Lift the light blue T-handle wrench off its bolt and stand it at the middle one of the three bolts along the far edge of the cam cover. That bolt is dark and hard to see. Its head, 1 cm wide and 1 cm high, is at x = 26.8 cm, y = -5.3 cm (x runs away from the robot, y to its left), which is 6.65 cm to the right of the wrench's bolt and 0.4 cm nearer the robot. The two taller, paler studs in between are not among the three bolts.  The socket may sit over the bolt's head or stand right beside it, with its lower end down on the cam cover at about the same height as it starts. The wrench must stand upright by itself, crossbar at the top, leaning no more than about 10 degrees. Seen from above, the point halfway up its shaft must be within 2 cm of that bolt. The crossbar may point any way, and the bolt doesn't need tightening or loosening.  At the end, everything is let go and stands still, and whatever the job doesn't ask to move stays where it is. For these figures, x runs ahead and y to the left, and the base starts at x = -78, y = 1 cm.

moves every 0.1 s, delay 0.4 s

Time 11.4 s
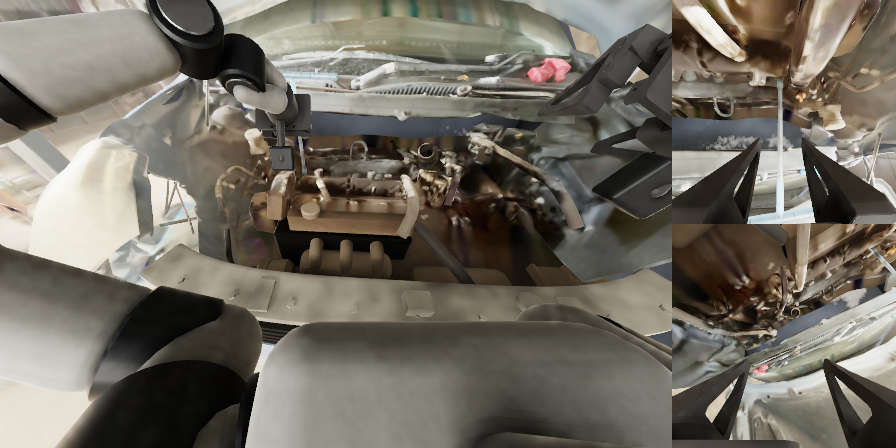C547 R576526317497561579412461526089e619558232 L477552370500575566400501498048e420519273

L500502502
L500502502
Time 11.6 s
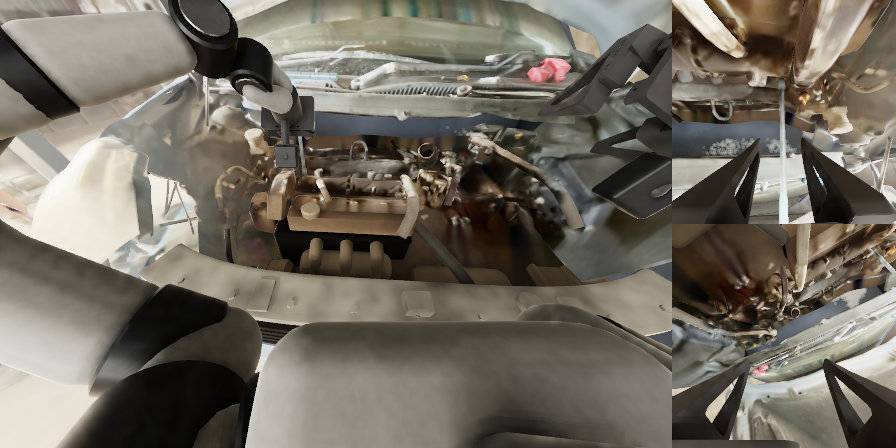C547 R576526317497561579412461526089e619558232 L477553372499577564400500498048e421518275

L500502501
L500502500
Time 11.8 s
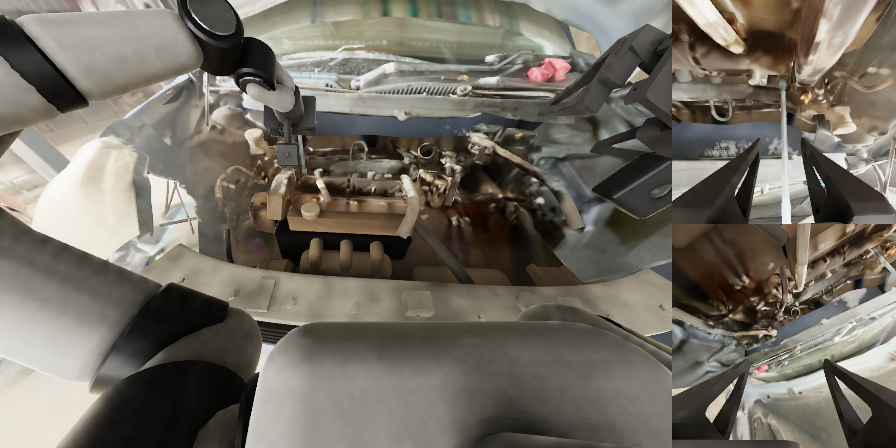C547 R576526317497561579412461526089e619558232 L478553373499577564400500499048e422517276

L500502500
L500502500
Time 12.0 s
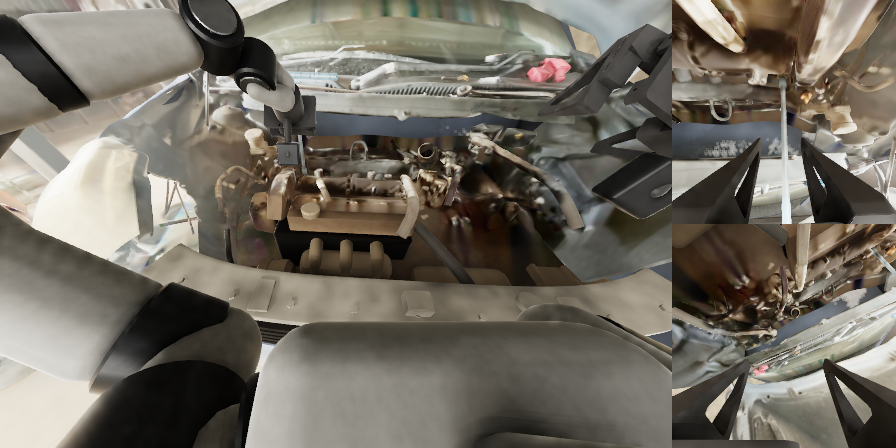C547 R576526317497561579412461526089e619558232 L477553373499577564400500499048e422517276

L500502500
L500502500
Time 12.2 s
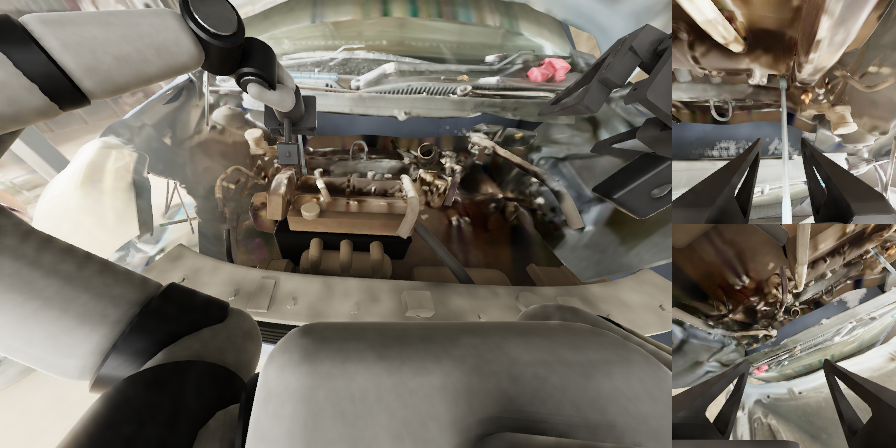C547 R576526317497561579412461526089e619558232 L478553373499577564400500499048e422517276

L500502500
L500502500
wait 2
L499503508499500500494
L498504515499500500494
L497505520500500500491
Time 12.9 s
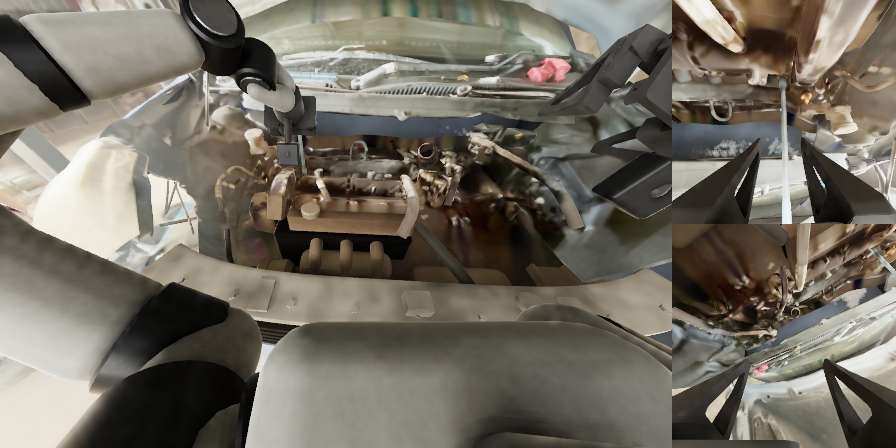C547 R576526317497561579412461526089e619558232 L477553373499577564400500499048e423517276

L499506521500500500494
L499506519499500500491
L501505515499500500494
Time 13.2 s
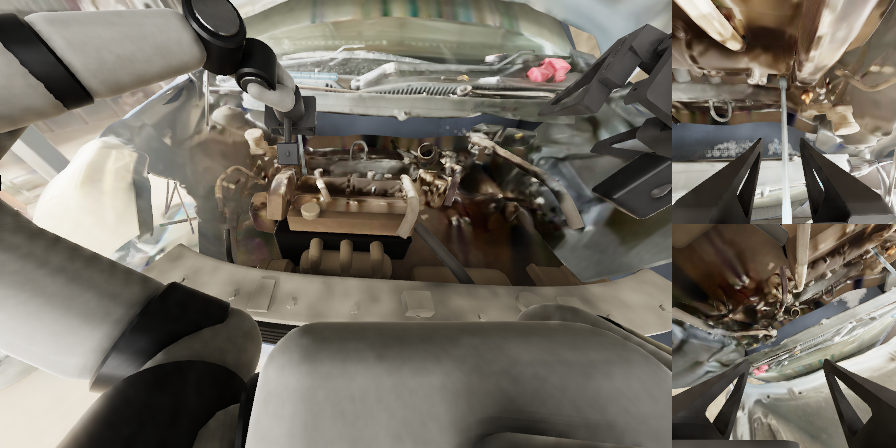C547 R576526317497561579412461526089e619558232 L477554377499577564400500499040e424516278

L502503510500500500489
L501502506500500500492
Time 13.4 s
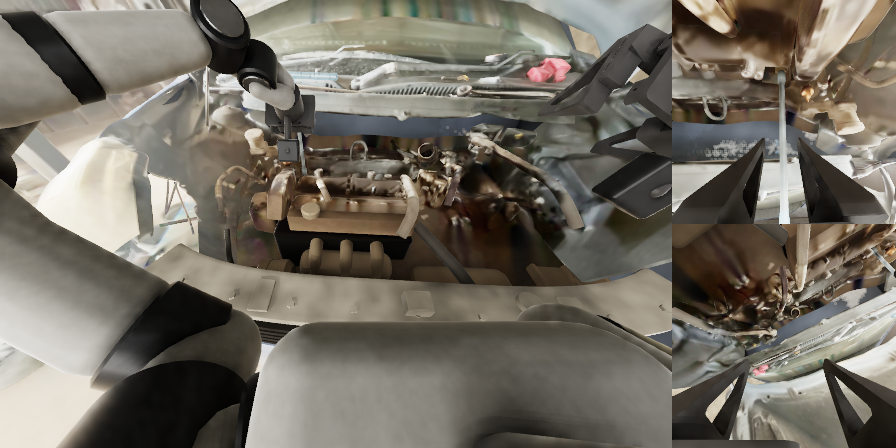C547 R576526317497561579412461526089e619558232 L476555382499577563400500499034e426516281

L500502503500500500474
L500500502500500500478
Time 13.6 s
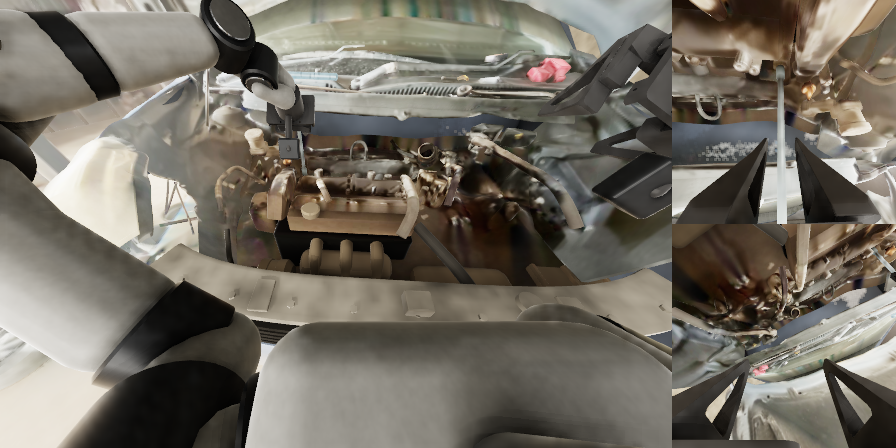C547 R576526317497561579412461526089e619558232 L476556384499578563400500499030e428515282

L500501501500500500491
L500500501500500500491
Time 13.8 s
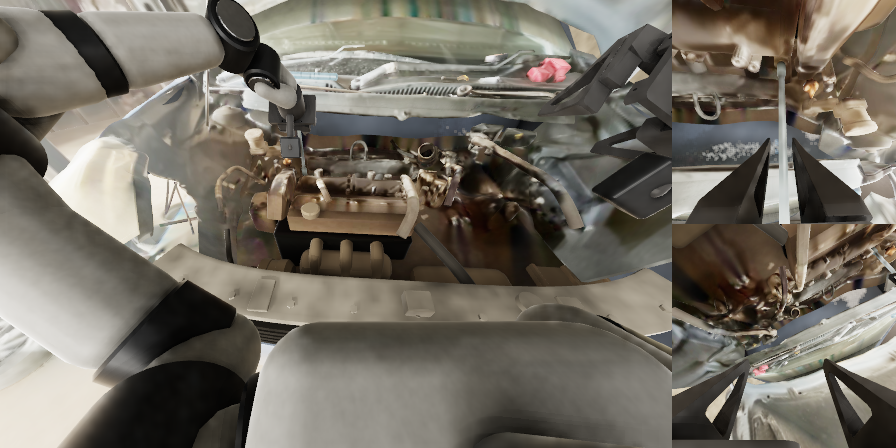C547 R576526317497561579412461526089e619558232 L477556385499578563400500499016e429515283

L500500500500500500491
hold
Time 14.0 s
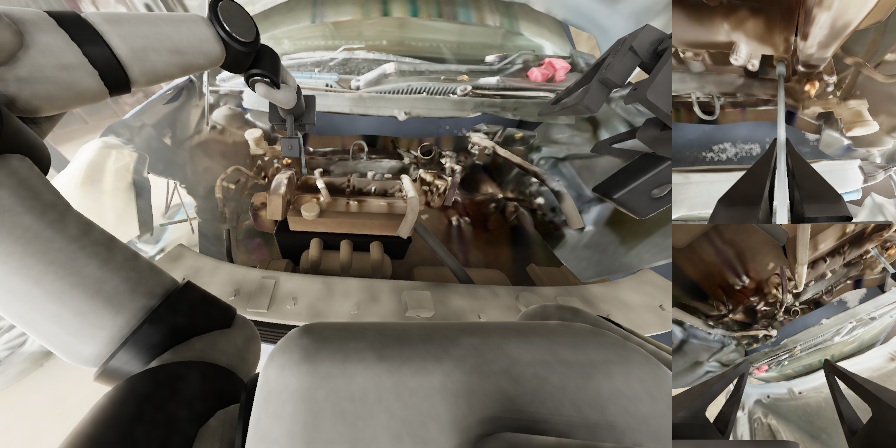C547 R576526317497561579412461526089e619558232 L476556385499578563400500499010e429515284

hold
hold
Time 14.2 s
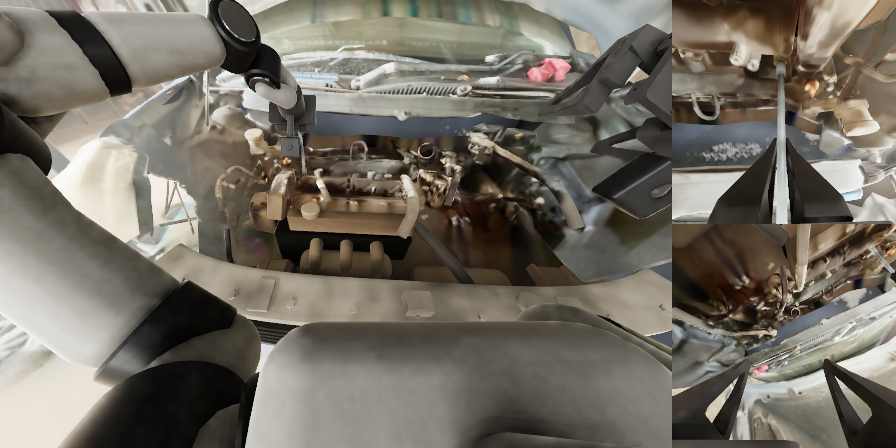C547 R576526317497561579412461526089e619558232 L476556385499578563400500500010e429515284

hold
L500497501
L500493502
L500486502
L499482503
L500474502
L501470501503500499491
L507473497507499499491
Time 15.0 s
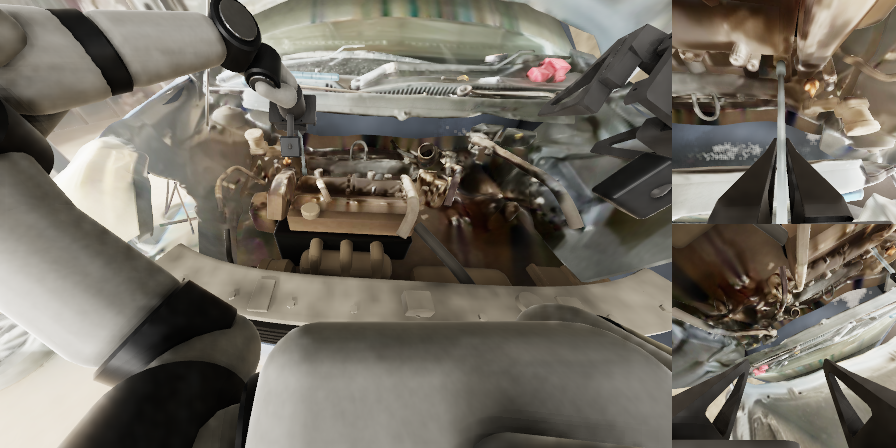C547 R576526317497561579412461526089e619558232 L476556386499579562400499500010e430514284

L512477493510499499491
L518482488513500499491
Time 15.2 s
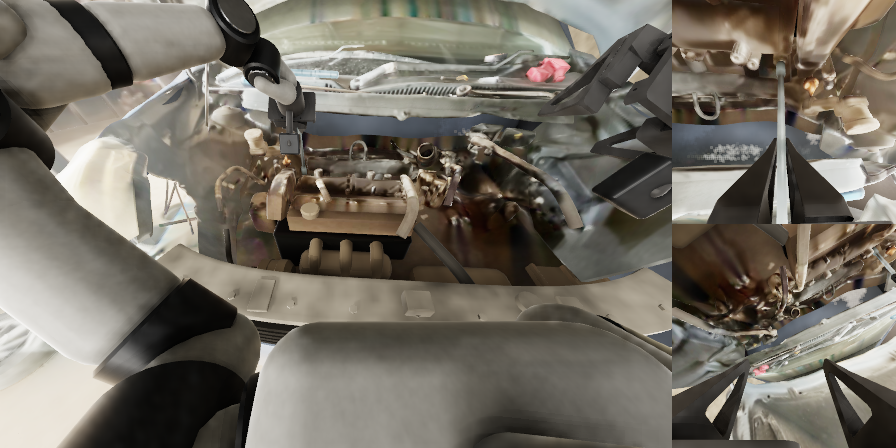C547 R576526317497561579412461526089e619558232 L476553386499579561400499500010e431513284

L519486486515499499491
L517493485513498498491
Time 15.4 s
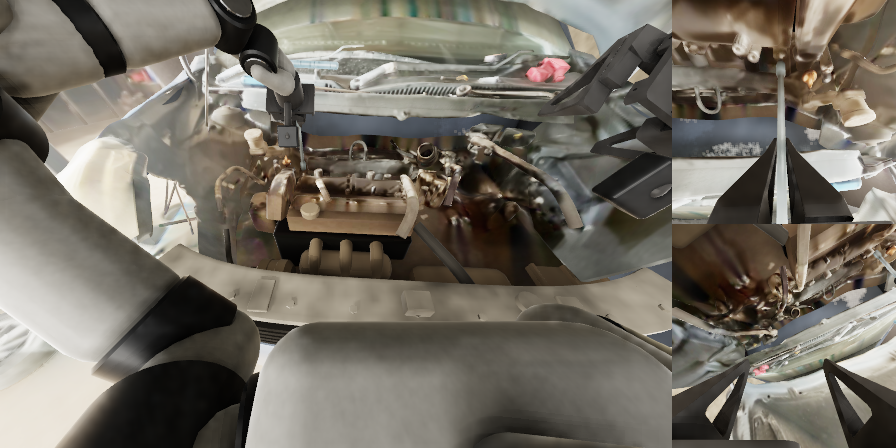C547 R576526317497561579412461526089e619558232 L478549385500577564400500500010e430512283

L514498486510498498491
L510497490509498499491
